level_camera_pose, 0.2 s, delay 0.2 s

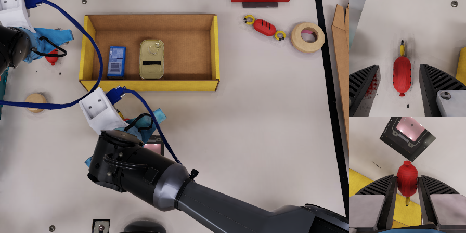R -96 623 143, -8 93 37, -82 15 -56, 28. L -306 632 351, -13 86 49, 97 1 24, 50. Camera 834, -1 96 27, 100 1 0
R476656286492593537418515444028 L424658338487586549597501524050

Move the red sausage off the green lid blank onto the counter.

R459664284491593537424518437000
